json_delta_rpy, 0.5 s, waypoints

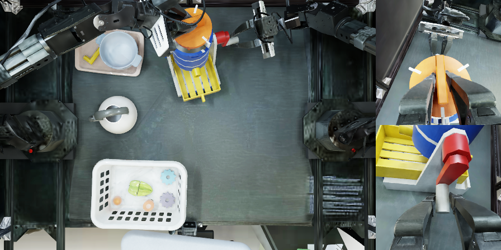R 268 -126 105, -13 85 -51, 94 28 21, 17. L 251 2 277, 18 -82 -55, -95 -29 11, 12. Camera 8 16 870, 1 -1 -100, 0 -100 1

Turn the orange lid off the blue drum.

{"right": {"position": {"x": 11.5, "y": 2.7, "z": 0.4}, "rotation": {"roll": -0.3, "pitch": 0.0, "yaw": -0.3}, "grip": 0.00}, "left": {"position": {"x": -72.1, "y": -13.1, "z": 83.8}, "rotation": {"roll": 3.2, "pitch": -24.4, "yaw": -4.1}, "grip": 0.00}}
